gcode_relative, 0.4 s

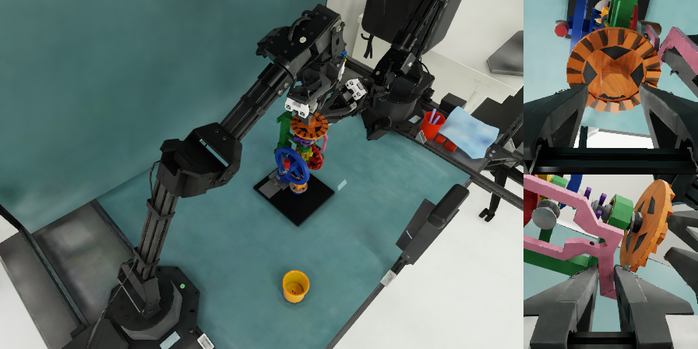R 12 -60 256, 15 99 7, -42 0 91, 10. L -14 -3 317, 3 -4 -100, 20 -98 5, 40. Camera -332 450 824, 43 -42 -80, -69 -72 0

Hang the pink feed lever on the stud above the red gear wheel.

T1 G91 G1 X1.4 Y8.9 Z-5.7 A0.0 B0.0 C0.0 S0.0
T2 G91 G1 X-0.1 Y-0.2 Z-0.3 A0.0 B0.0 C0.0 S40.5
